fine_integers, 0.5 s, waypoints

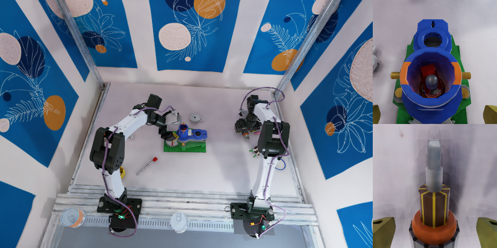R 437 -328 24, 2 1 -100, 16 -99 -1, 70. L 354 65 144, 3 -76 -65, -100 -4 1, 88. Camera -165 18 991, 55 0 -84, 4 -100 3
43664,-32773,2371,-31186,-2541,-283,6997,35446,6522,14373,17437,-16707,8037,8804

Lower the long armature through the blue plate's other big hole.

43666,-32773,2371,-31193,-2575,-306,2457,35422,6531,14358,17431,-16717,8032,8850
